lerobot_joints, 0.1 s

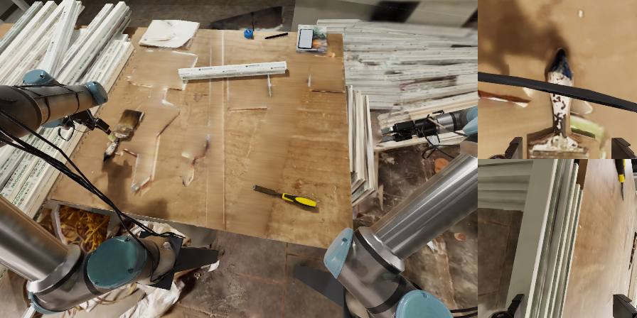R joints 51 -35 74 -80 -52 -68, 625 -476 57, -6 85 -52, -16 51 85, 87. L joints 120 -58 98 -130 -90 39, 470 780 114, 0 0 -100, 14 99 0, 87. Camera 73 8 859, 41 14 -90, 16 -98 -8
{"right_j1.pos": 50.8, "right_j2.pos": -35.0, "right_j3.pos": 73.6, "right_j4.pos": -80.2, "right_j5.pos": -51.8, "right_j6.pos": -68.3, "right_grip.pos": 100, "left_j1.pos": 120.4, "left_j2.pos": -58.3, "left_j3.pos": 98.1, "left_j4.pos": -129.6, "left_j5.pos": -90.0, "left_j6.pos": 38.7, "left_grip.pos": 99}

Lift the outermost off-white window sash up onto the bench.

{"right_j1.pos": 48.7, "right_j2.pos": -23.2, "right_j3.pos": 64.4, "right_j4.pos": -76.1, "right_j5.pos": -45.6, "right_j6.pos": -63.8, "right_grip.pos": 100, "left_j1.pos": 120.4, "left_j2.pos": -58.3, "left_j3.pos": 98.1, "left_j4.pos": -129.6, "left_j5.pos": -90.0, "left_j6.pos": 38.7, "left_grip.pos": 100}
